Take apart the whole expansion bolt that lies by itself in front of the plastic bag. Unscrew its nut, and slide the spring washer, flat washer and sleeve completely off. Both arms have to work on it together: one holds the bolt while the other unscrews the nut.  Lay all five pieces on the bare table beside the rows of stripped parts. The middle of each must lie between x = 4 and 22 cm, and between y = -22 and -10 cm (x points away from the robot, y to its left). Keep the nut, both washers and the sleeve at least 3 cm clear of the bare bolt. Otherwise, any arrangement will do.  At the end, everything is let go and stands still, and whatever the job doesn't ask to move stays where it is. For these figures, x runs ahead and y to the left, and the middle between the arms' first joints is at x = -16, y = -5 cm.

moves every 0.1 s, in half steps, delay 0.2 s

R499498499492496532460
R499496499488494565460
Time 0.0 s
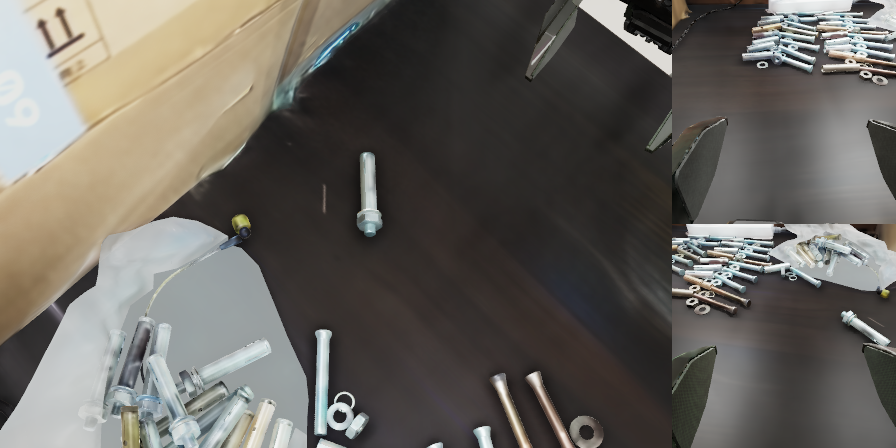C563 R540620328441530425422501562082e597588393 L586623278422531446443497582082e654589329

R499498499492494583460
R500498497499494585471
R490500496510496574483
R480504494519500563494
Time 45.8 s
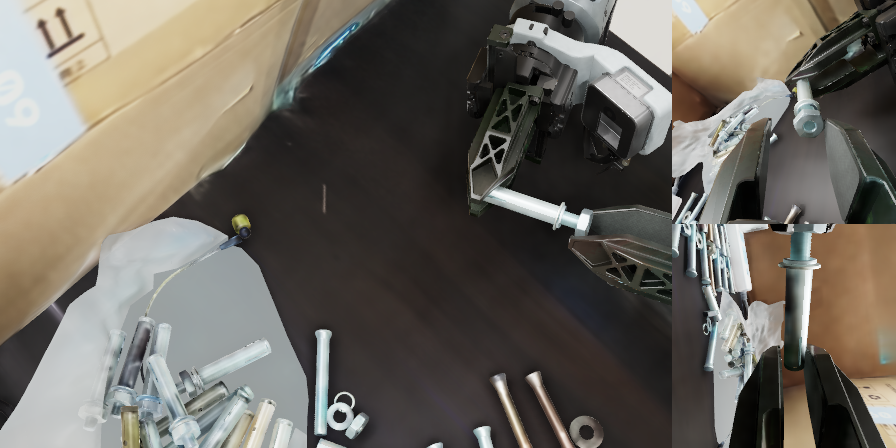C563 R519618310460502408487401504010e570605385 L534614305410515541539571559030e621610281

L503504511375526560500
L504506510375524560500
L504506507373524562500
L504506507373524562500
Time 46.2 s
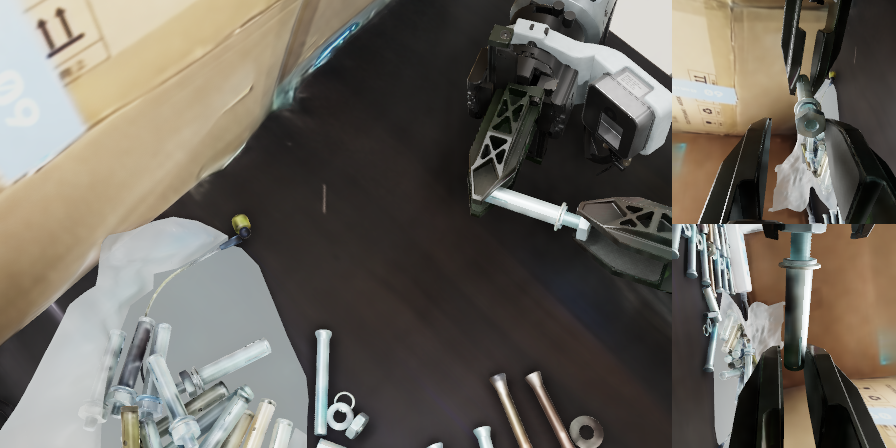C563 R519618310460502408487401504010e570605385 L534613305410513543508599486030e619606275

L503504506392520552500
L503502503412516544500
L503500503449510525500
L501500501477504511500
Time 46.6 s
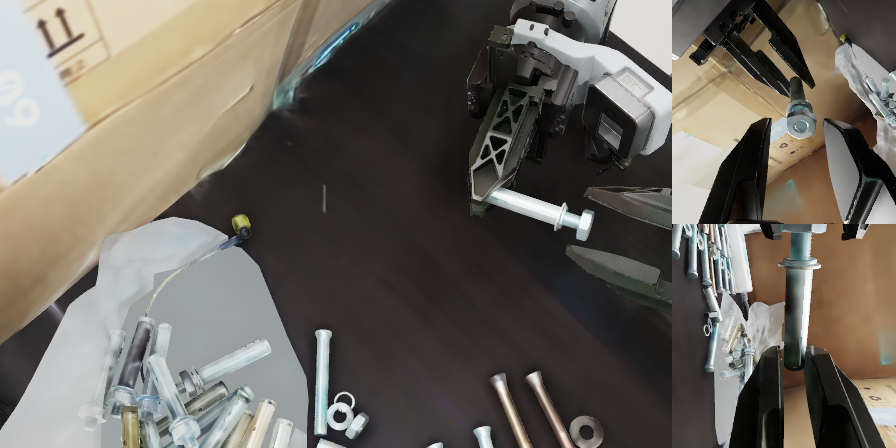C563 R519618310460502408487401504010e570605385 L534614306412514545477571433030e618603271

hold
hold
hold
hold
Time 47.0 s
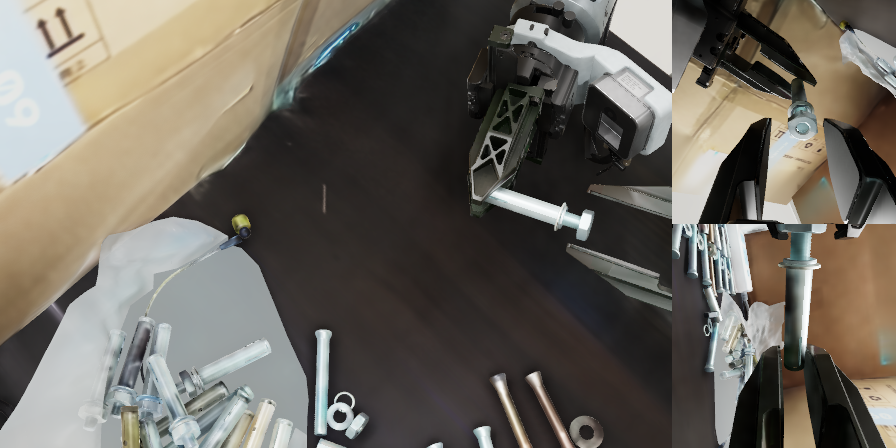C563 R519618310460502408487401504010e570605385 L534614306412514545470557424030e618602270

L499502499501500499476
L499502499501498499476
L499502499526496486488
L500500500551492475490
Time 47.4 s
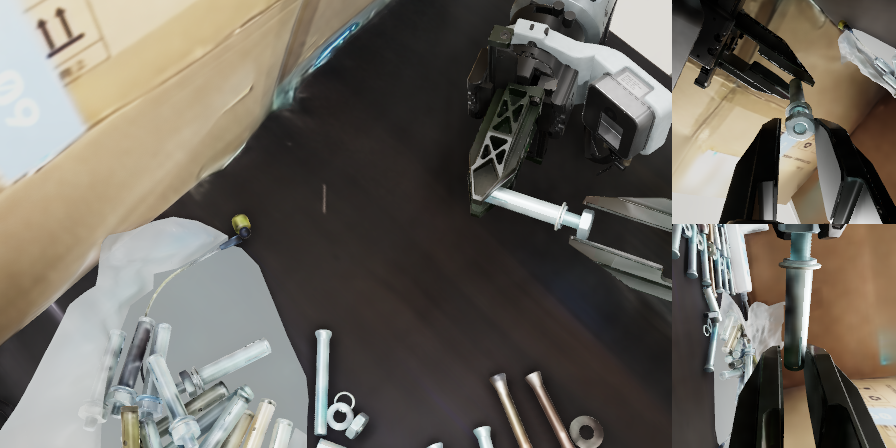C563 R519618310460502408487401504010e570605385 L534614306412514545471557423018e618602271

L500500500587486457490
L500500500607482446490
L500500500618480441490
L501498501621480441490
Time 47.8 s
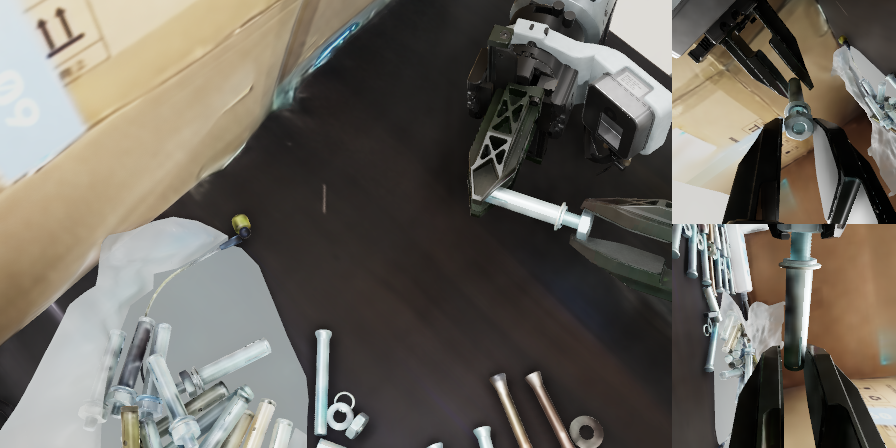C563 R519618310460502408487401504010e570605385 L534614306411514543491588453017e619604273

L501498501622480442490
L500498500622480442490
L500498500622480442490
L500498500622480442490
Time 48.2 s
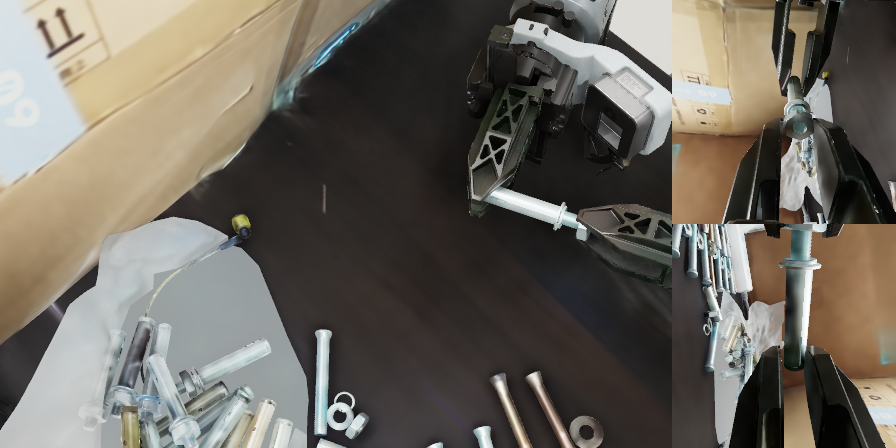C563 R519618310460502408487401504010e570605385 L534615306410515542527594523017e620608278

L501496499622480442490
L501498499622482442490
L503498500604484449490
L503498500587486457490
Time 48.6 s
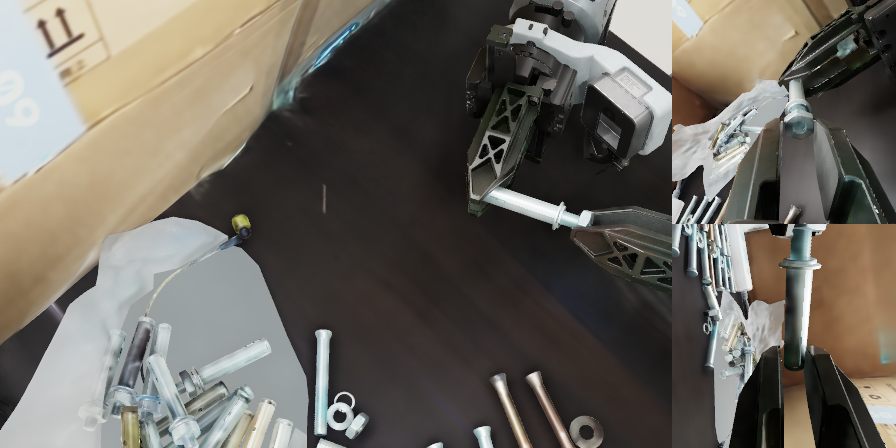C563 R519618310460502409487401504010e570605385 L534615306410516541544549576017e621612284

L504498499551492475490
L504498499526496489490
L507496499509500497490
L509496497507498499490
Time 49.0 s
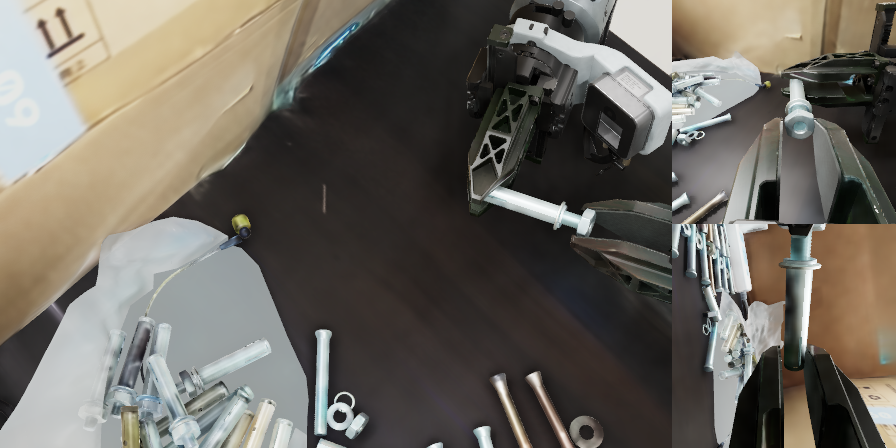C563 R519618310460502408487401504010e570605385 L535615306411517542543499590017e620614289

L509494497507498499490
R497500503 L509494497507498499490
R497500503 L506496500507500499490
L504498504
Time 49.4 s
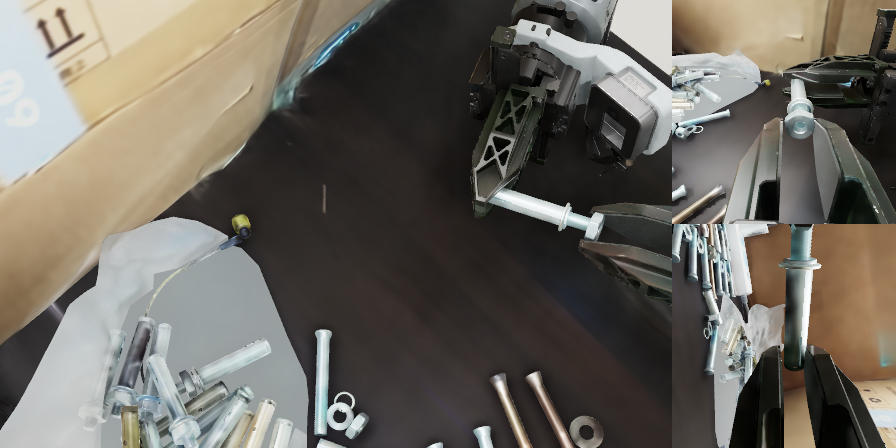C563 R520618310461502408487401504010e570605385 L536615305410517541541496591017e621614289

L504498504
L503500506
L503498506
L501500504
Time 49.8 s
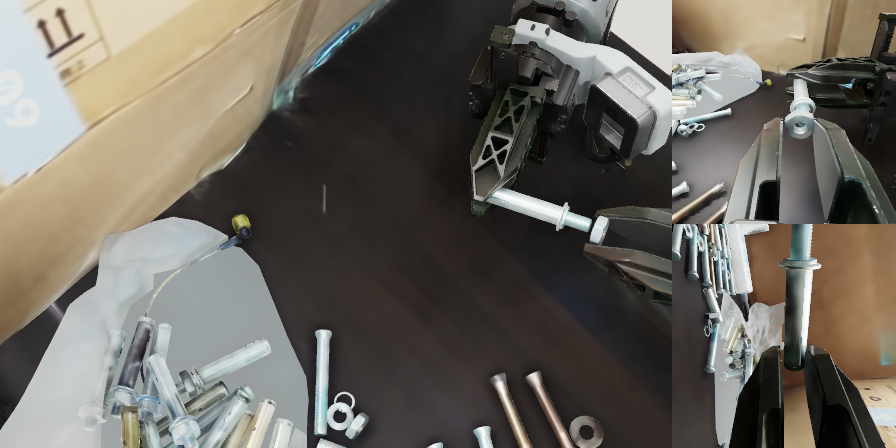C563 R519618310460502408487401504010e570605385 L536615305410517541541494591017e621614289

hold
hold
hold
hold
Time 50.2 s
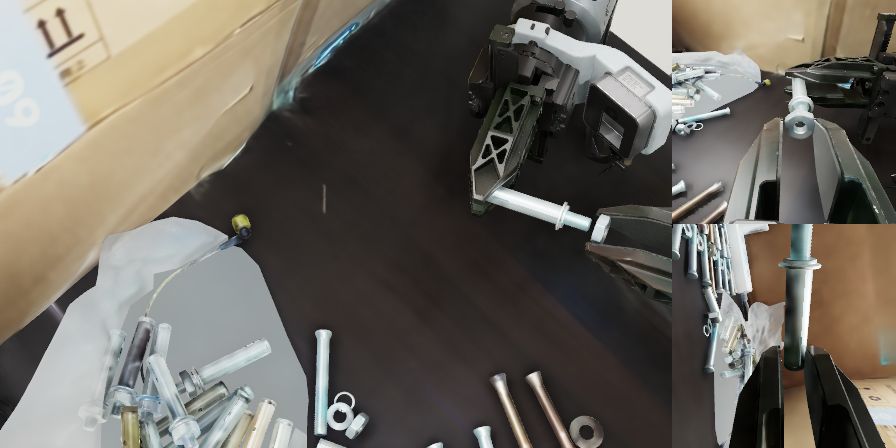C563 R519618310460502408487401504010e570605385 L536615305410516541541494591017e622614289

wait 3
L507502496496500499490
L514504492494502497490
L513520485490502487490
L509536480486500477490
L496564479482500470490
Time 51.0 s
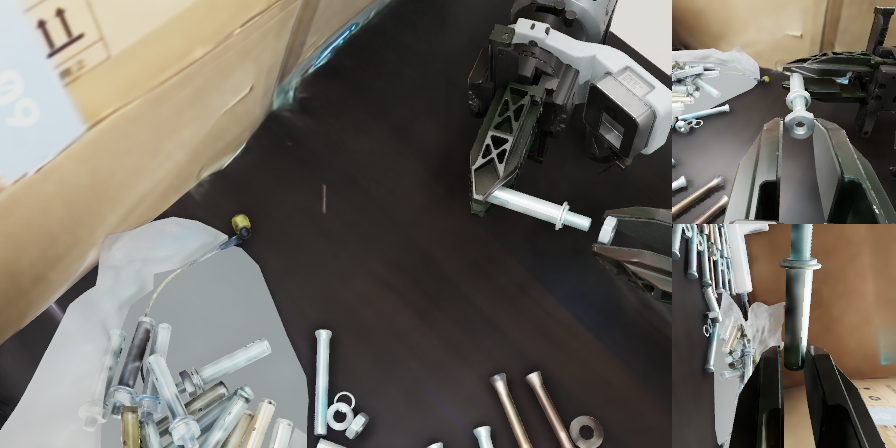C563 R519618310460502408487401504010e570605385 L538616305411519542542495591017e622613288

L486586480479500467490
L476600484476500464490
L475602488477500461490
L480580494479500464490
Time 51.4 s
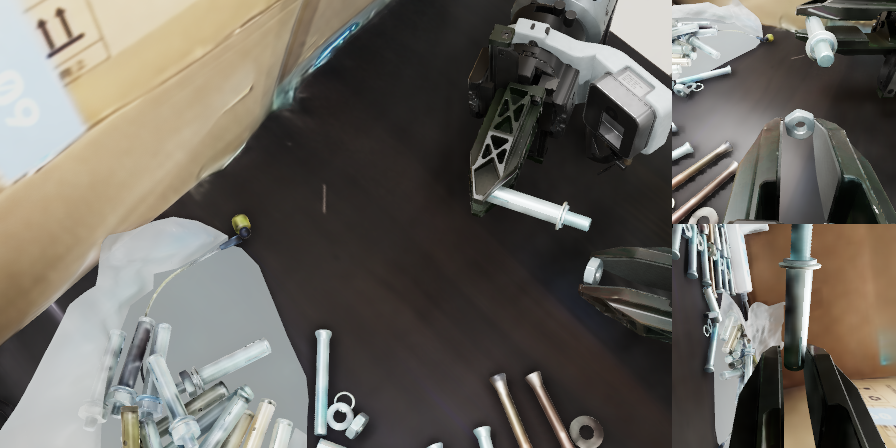C563 R519618310460502408487401504010e570605385 L537626302416537540542497591017e619612285

L489562494481500466490
L497538494488498479490
L499522493492498489490
L499510493
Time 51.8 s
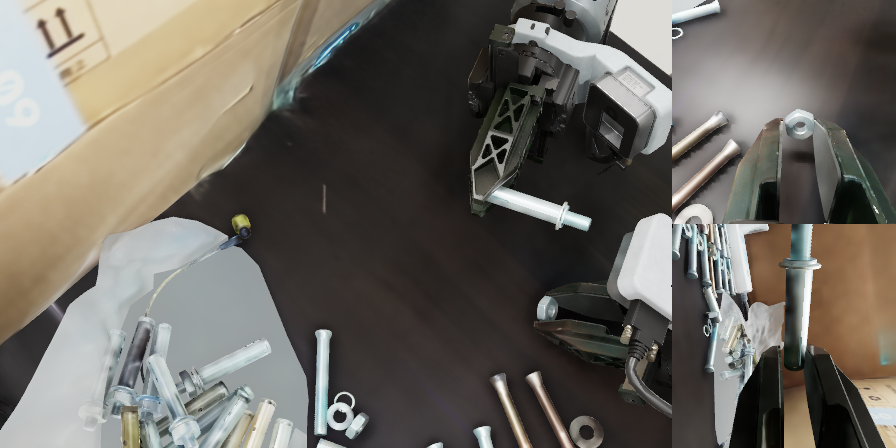C563 R519618310460502408487401504010e570605385 L534639302427558536543498590017e611612284

L499506493
L496500493497498500514
L496498493499498501509
L496496493499500501505
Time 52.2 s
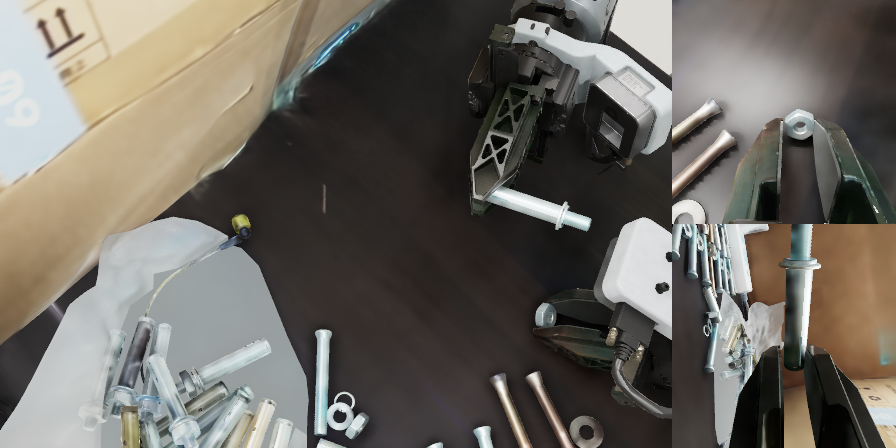C563 R519618310460502408487401504010e570605385 L534640302428560535543498590019e610612284

L496496493
L496498493
L497498494
L497498494
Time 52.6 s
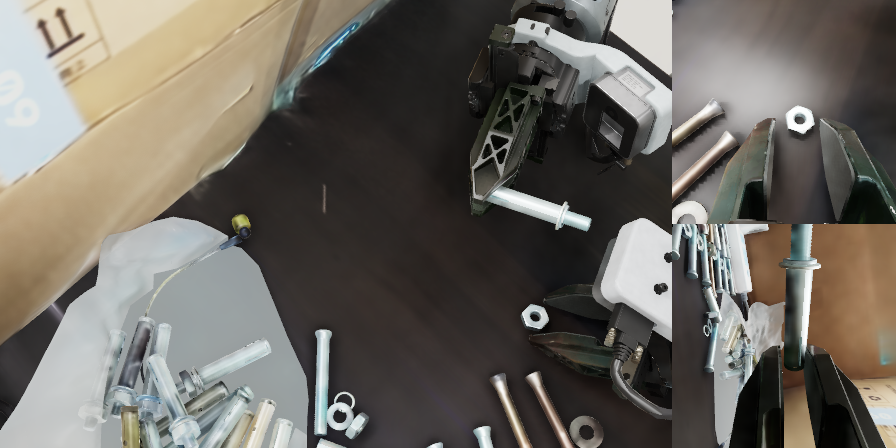C563 R519618310460502408487401504010e570605385 L534640302428560535542499591025e610611284

L497498497
hold
hold
hold
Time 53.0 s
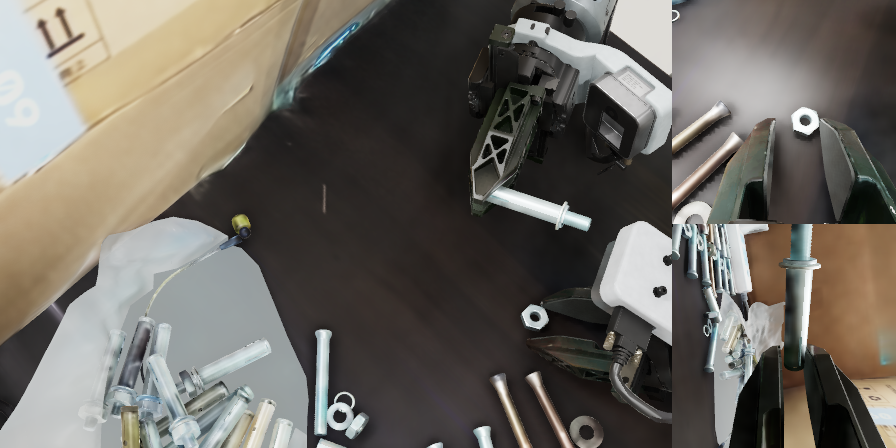C563 R519618310460502408487401504010e570605385 L534640301428560534542499591025e610611283

L503486500494506511500
L506474500490512521500
L511456503485518531500
L514446509484520535500
L517434512482520539500
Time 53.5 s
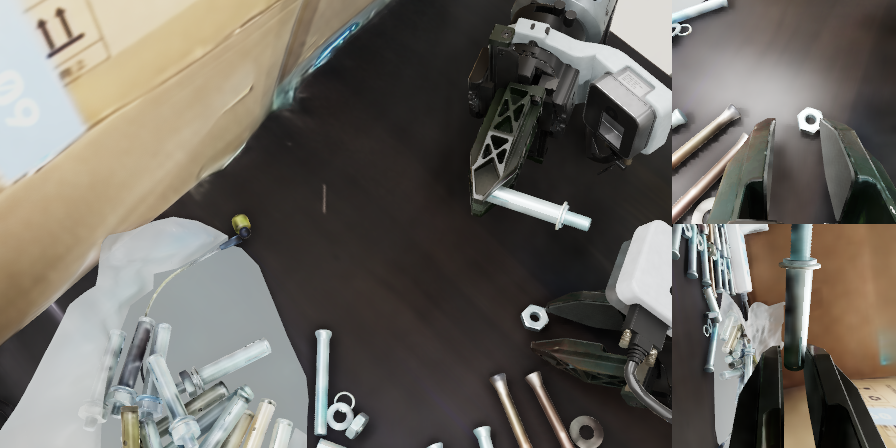C563 R519618310460502408487401504010e570605385 L534638300424556534545506589025e612611282

L520428514482520542500
L520426517481520544500
L520426517481518544500
L514432517480514542500
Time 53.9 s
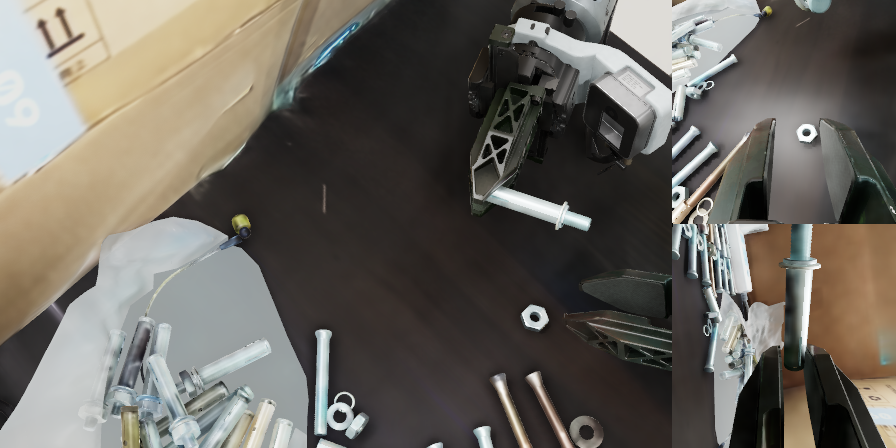C563 R519618310460502408487401504010e570605385 L538626301417540539552529580025e620609279

L510440516480512542500
L503456514478510541500
L501470516478510538500
L497488514476508529500
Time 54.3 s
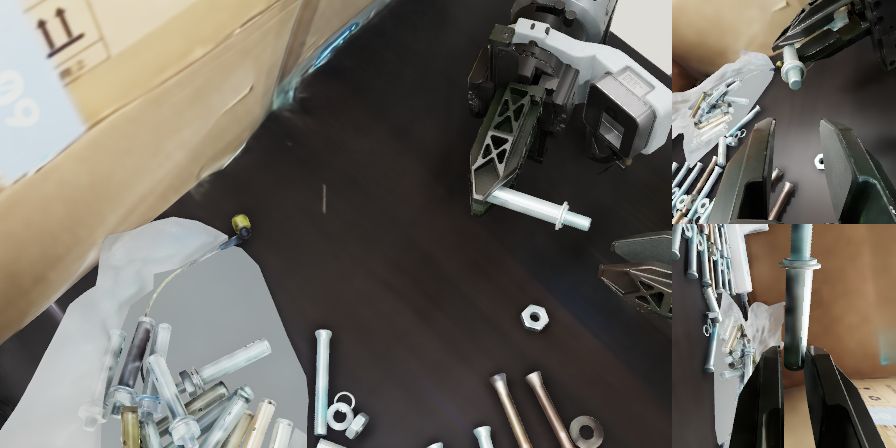C563 R519618310460502408487401504010e570605385 L539616303412523541547552571025e624608278

L494498511474506522500
L486504514484504512500
L477508517493502504500
L476510515
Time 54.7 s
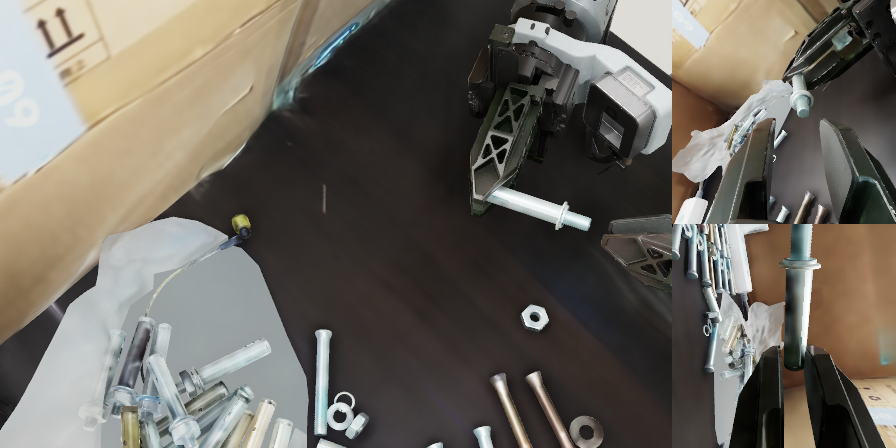C563 R519618310460502408487401504010e570605385 L537614304410515542540569561025e623608278

L480512511
L487512507
L491510506
L497508503
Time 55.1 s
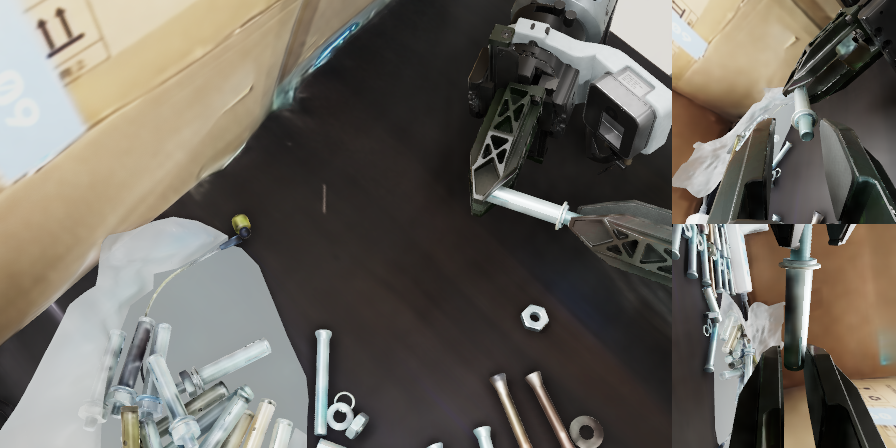C563 R519618310460502408487401504010e570605385 L533614307411515542540569560025e620609279

L499506501
L500504500
L500504500
hold
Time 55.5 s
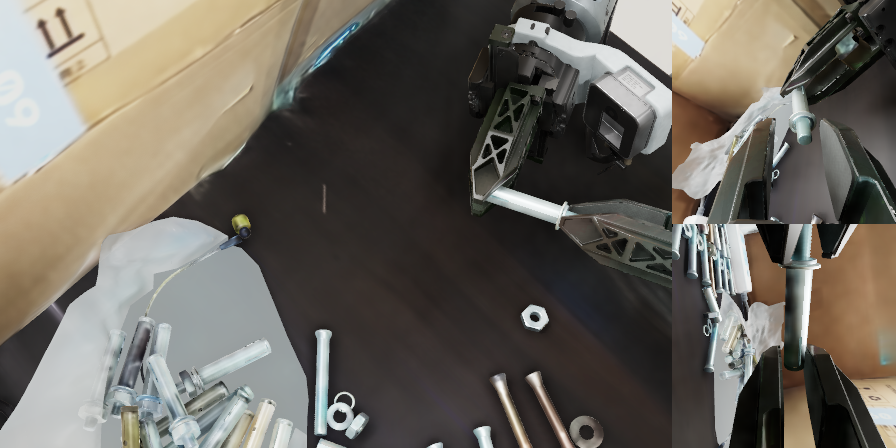C563 R519618310460502408487401504010e570605385 L533615307411516542540569560025e619609279

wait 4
L501500501500500500482
L501500501500500500482
L500500500501500501492
hold
hold
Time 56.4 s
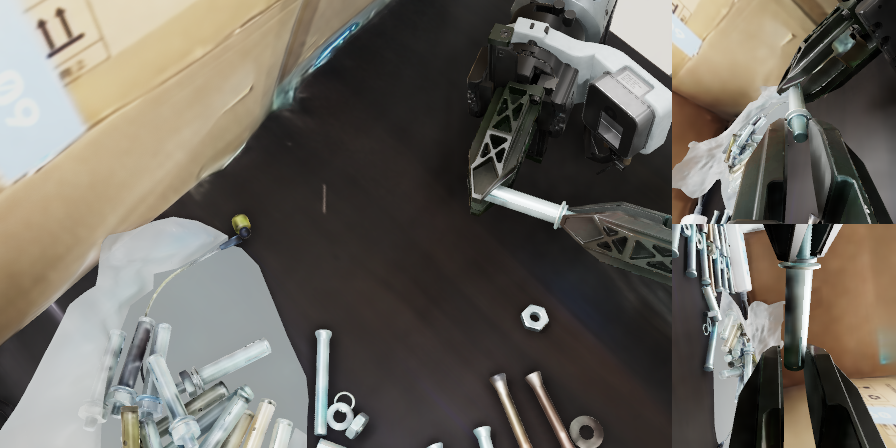C563 R519618310460502409487401504010e570605385 L533615307411516542541569560012e619609279

hold
hold
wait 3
L503500500507498496490
L506500497514498492490
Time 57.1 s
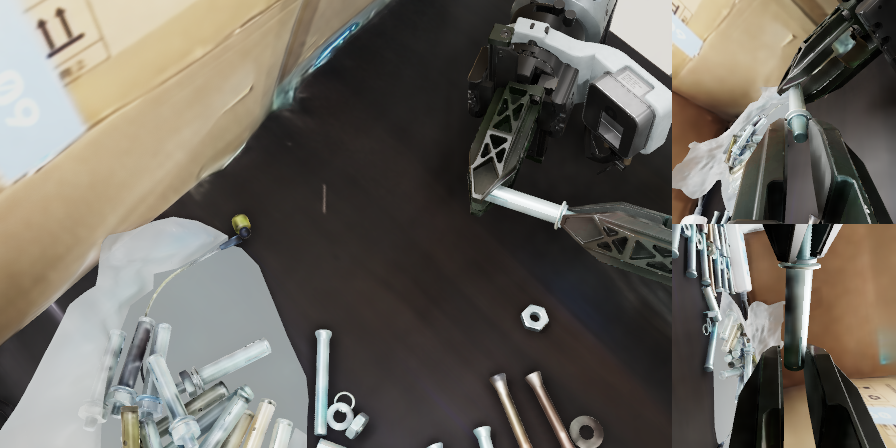C563 R519618310460502408487401504010e570605385 L533615307411515542540569560012e619610280

L509500497530496485504
L510498496541494479500
L510498496557490473490
L511498495566490467490
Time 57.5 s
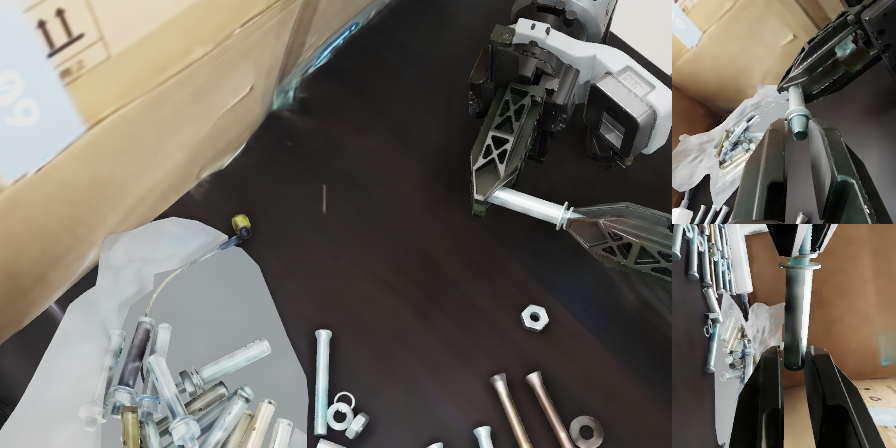C563 R519618310460502408487401503010e570605385 L534615307411515542543556571012e620610281

L511498495571488464504
L511498495571488464500
L513496496568490467490
L514496497564492468490
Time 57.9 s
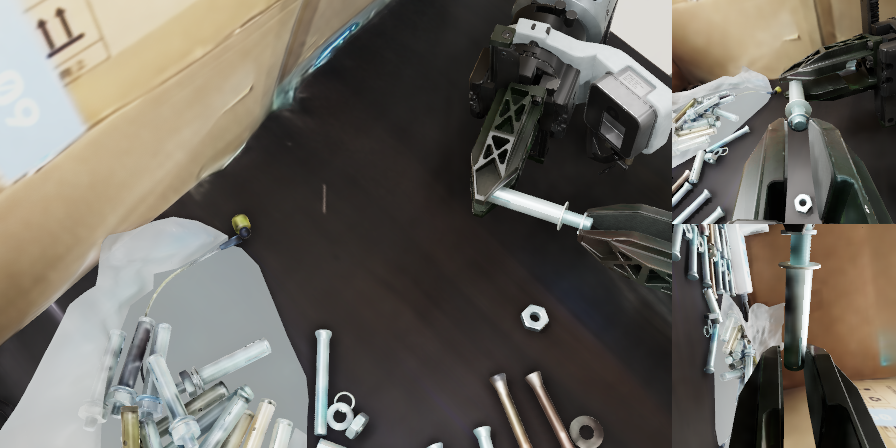C563 R520618310460502408487401504010e570605385 L535615306410516541544520588012e622612284

L510498499541496479504
L506496503520500492500
L504498504504502499490
L503498506
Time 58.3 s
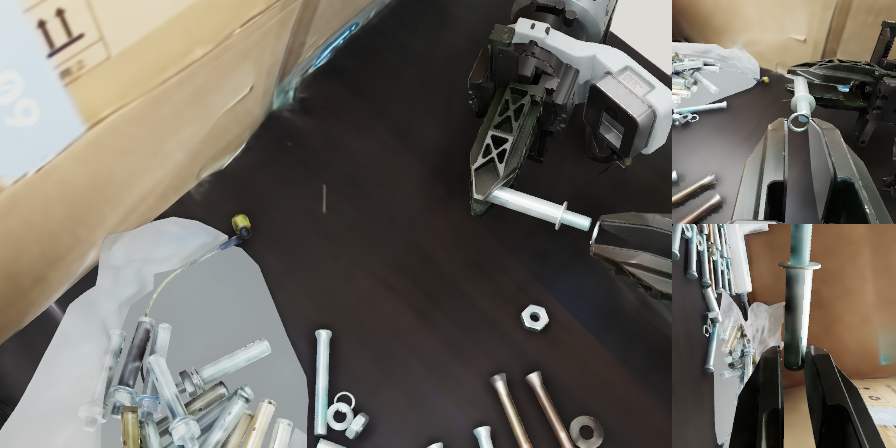C563 R519618310460502408487401504010e570605385 L537615304410516541538484591012e622613288

L503498509503502500504
L501498507
L503498506501502499490
L501500504
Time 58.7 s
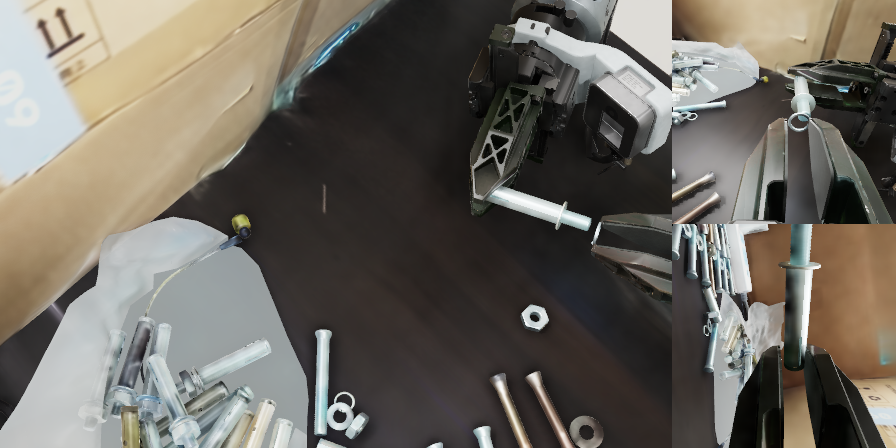C563 R519618310460502408487401504010e570605385 L537615305410516541538483591012e623613288

L500498503500502500504
hold
L499500501500500500490
L507502496496500499490
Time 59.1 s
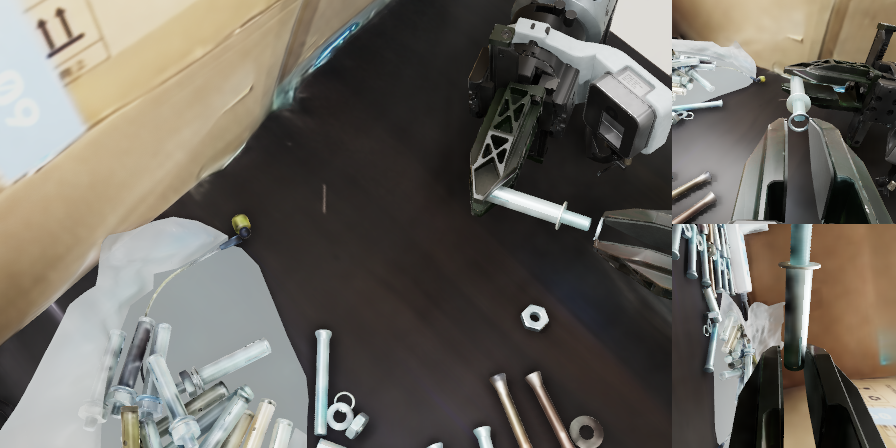C563 R519618310460502408487401504010e570605385 L537614305411516542539483590012e623613288

L514506492492500500504
L520524489483502491500
L519540485478502483490
L510568487472504474490
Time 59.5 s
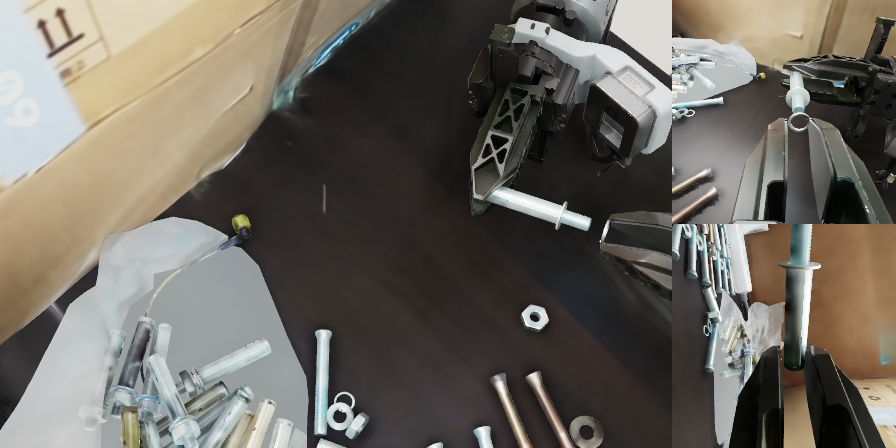C563 R519618310460502408487401504010e570605385 L539616304411519542539486591012e623612286

L502588490471504470504
L493600493471502467500
L489604494471502464490
L489582497474502467490
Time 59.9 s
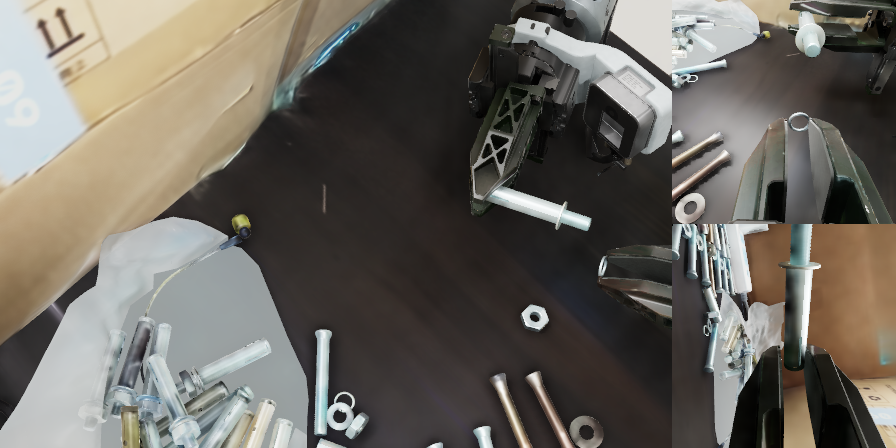C563 R519618310460502408487401504010e570605385 L540626303416536540541493591012e622611284

L493564498476502467504
L500542497485500479500
L503528494492498489490
L503514494
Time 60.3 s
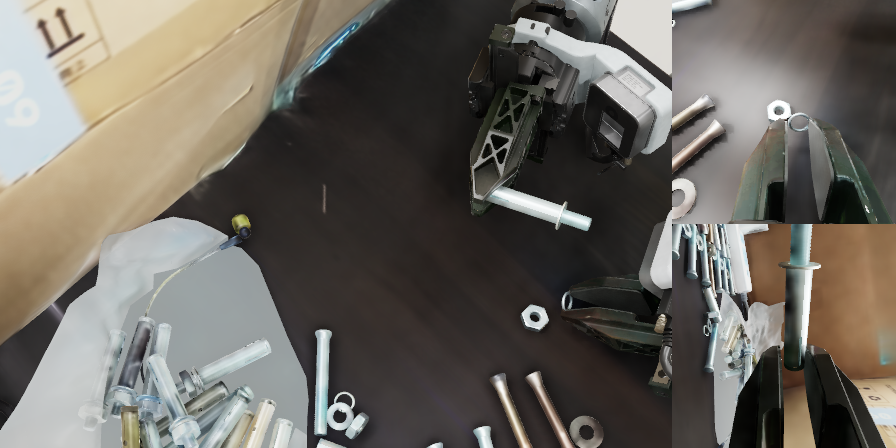C563 R519618310460502408487401504010e570605385 L538638304426558535542499591012e616611283

L500506494499498499504
L500504494499500499514
L500504494499500499513
L499502493497498500509
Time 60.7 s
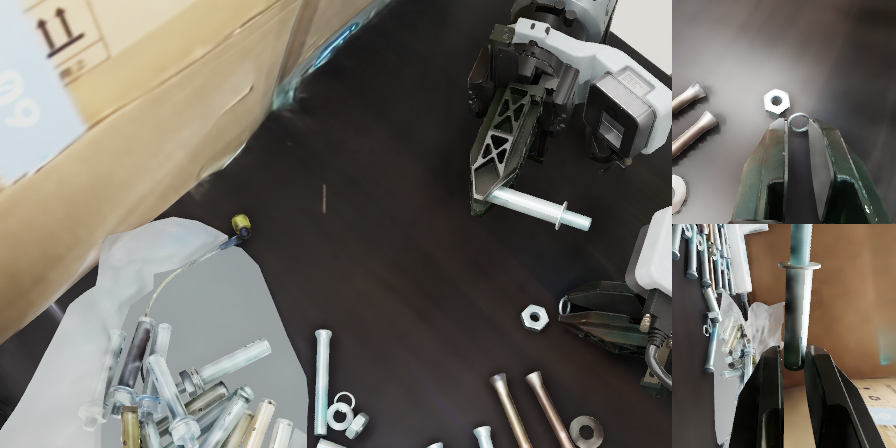C563 R519618310460502408487401504010e570605385 L538640304427559534542499591016e615611283

L497500494
L499498496
hold
hold
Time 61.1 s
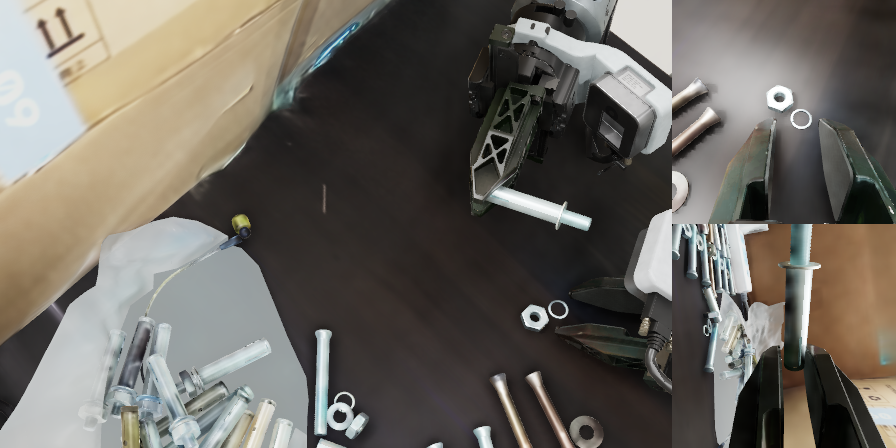C563 R519618310460502408487401504010e570605385 L538641303427560534542499591024e615611282

L501486499496506510500
L503474497490512521500
L506458500485518531500
L508446506484522535500
L510434507482522539500
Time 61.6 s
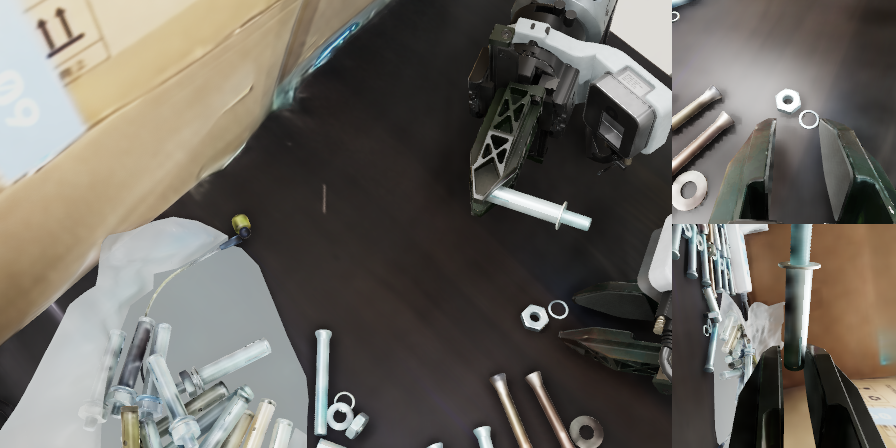C563 R519618310460502408487401504010e570605385 L539637302423555534545508589024e617610281

L510428510482520542500
L508426511481518544500
L507426510481516544500
L501434510478514544500
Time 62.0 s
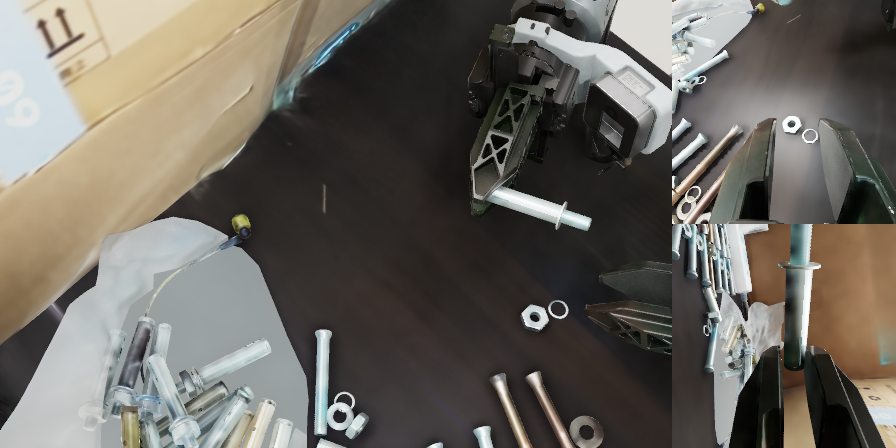C563 R519618310460502408487401504010e570605385 L541627302417540538551529581024e623608278

L497442508478512544500
L494458508478510541500
L493474510477510536500
L491490508476508527500
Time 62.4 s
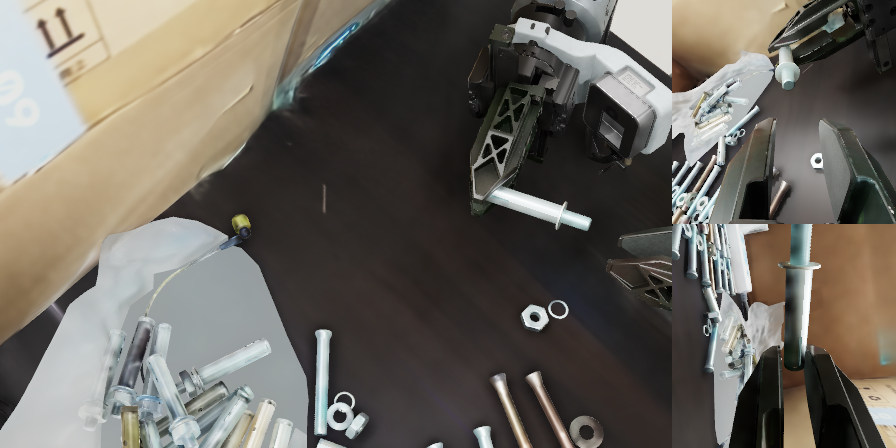C563 R519618310460502408487401504010e570605385 L540617303412525540547550573024e625607277

L489496508474506522500
L479502512484504512500
L470508515491502506500
L472510514
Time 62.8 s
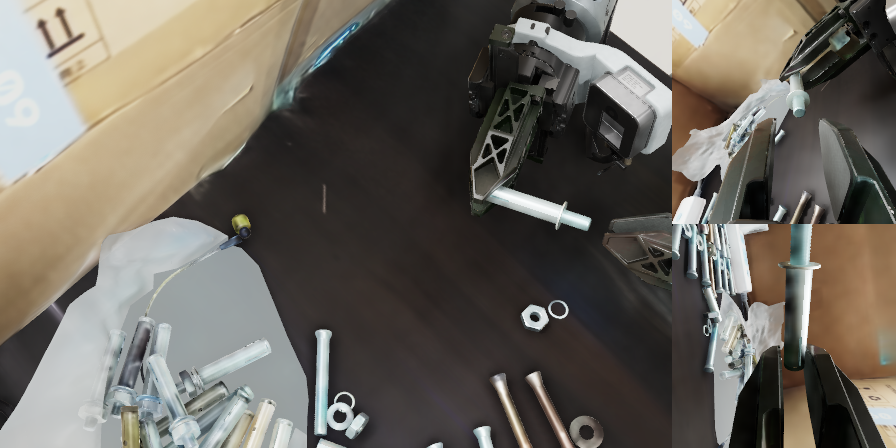C563 R519618310460502408487401504010e570605385 L537614305410515541540568561024e623607277

L476514510
L483514505
L487510504
L494508500
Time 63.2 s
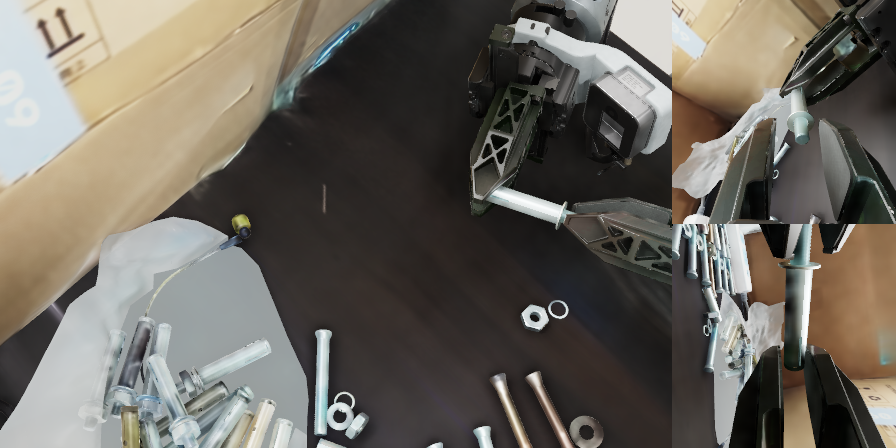C563 R519618310460502408487401504010e570605385 L532615308410514542539569561024e619608278

L499504499
L500504497
hold
L499504499
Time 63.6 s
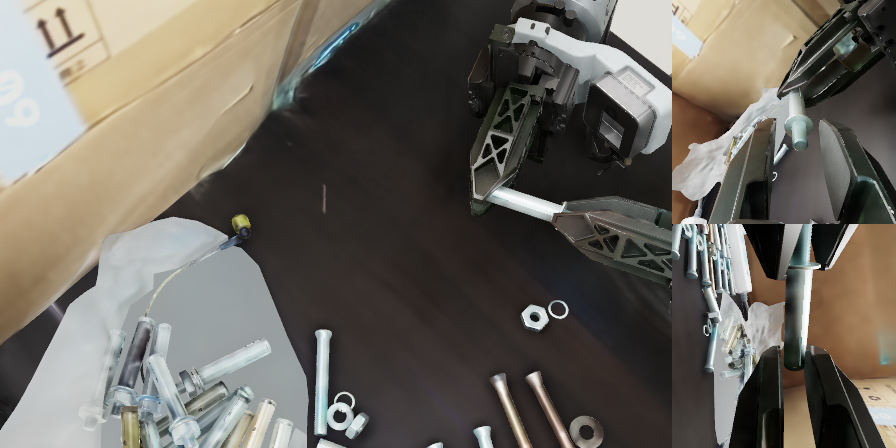C563 R519618310460502408487401504010e570605385 L532615308410515542540569560024e618609278

hold
hold
hold
hold
L500500500500500500484
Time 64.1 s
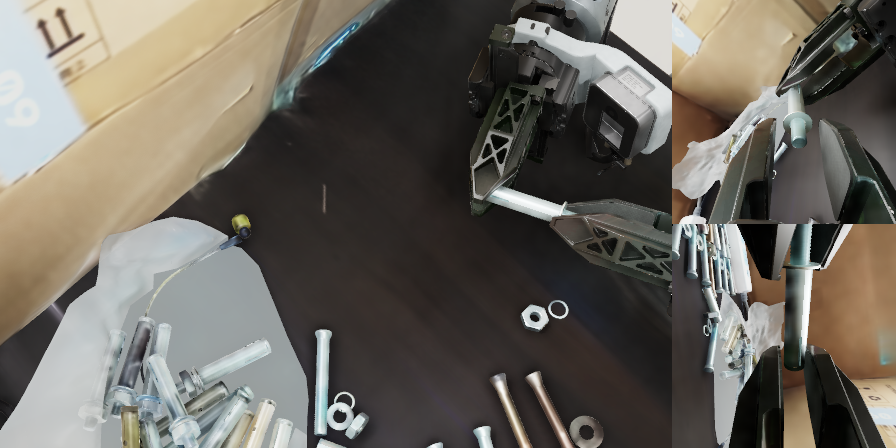C563 R519618310460502408487401504010e570605385 L532616308410515541540569561024e618609278

L501500499501500499484
L504498499509500497492
L506498497516498493494
L509496494531494486493
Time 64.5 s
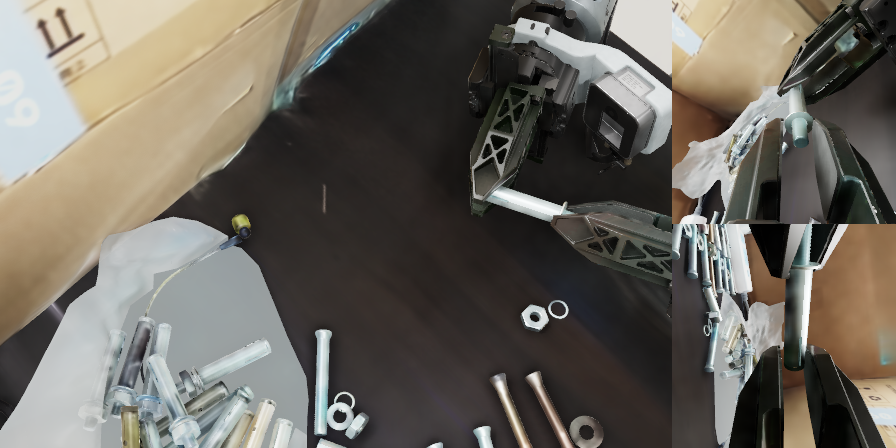C563 R519618310460502408487401504010e570605385 L532616307410515541540569561016e618609278

L511496495543492478493
L511496495557490473490
L511496495567490468490
L513496493573488466490
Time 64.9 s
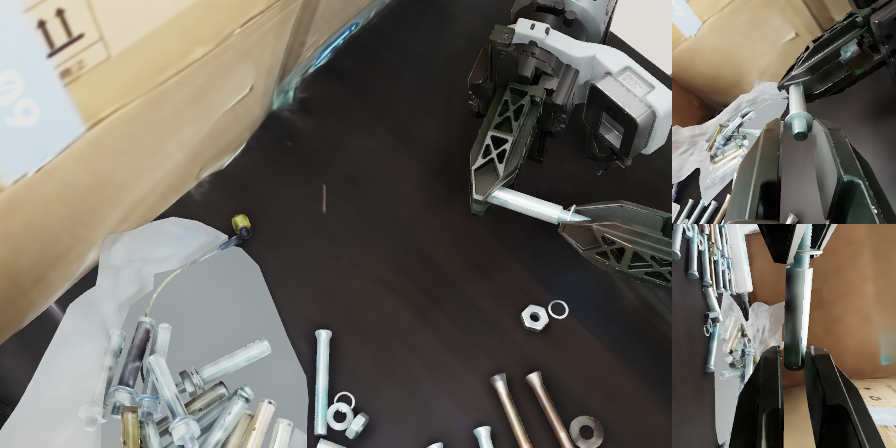C563 R519618310460502408487401503010e570605385 L533616307410516541543548576016e620610280

L513494493573488466490
L516494493568488467490
L516496493566490470490
L511496497543494481490
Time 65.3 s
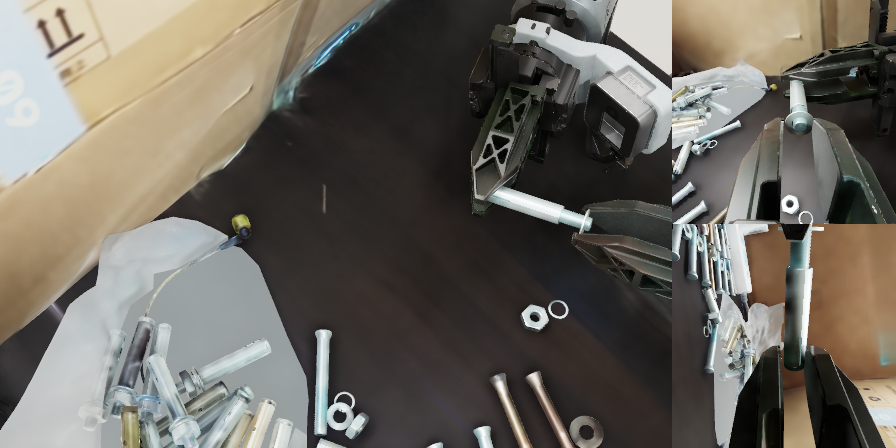C563 R519618310460502408487401504010e570605385 L535615306410517541543509590016e621611284

L506496500520498492490
L501496501
hold
L501496501
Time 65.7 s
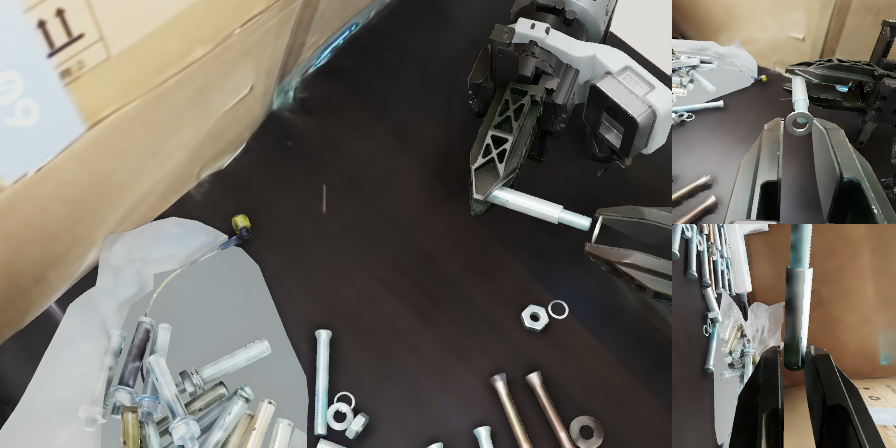C563 R519618310460502408487401504010e570605385 L537615305411517541539484591016e622612286

L501496501
hold
hold
hold
hold
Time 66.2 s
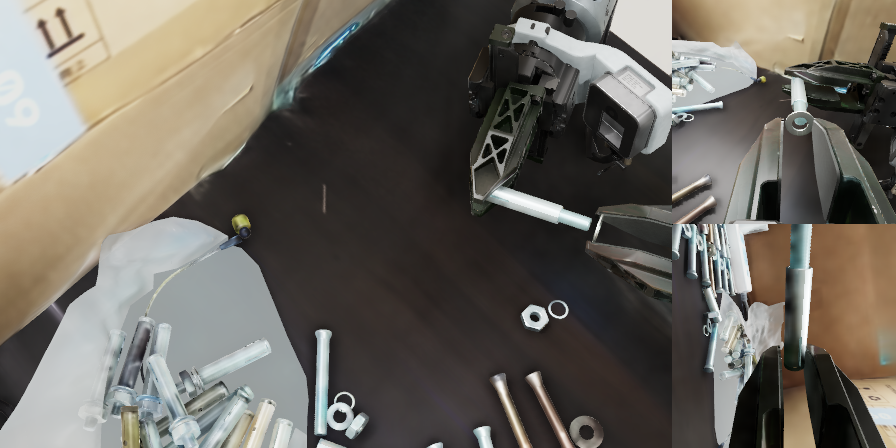C563 R519618310460502408487401504010e570605385 L537615305411517541539484591016e622612286

L509504497496500499490
L516504493493500498490
L524524493485502490490
L527540493478502483490
L524568499472504474490
L520590506471506470490
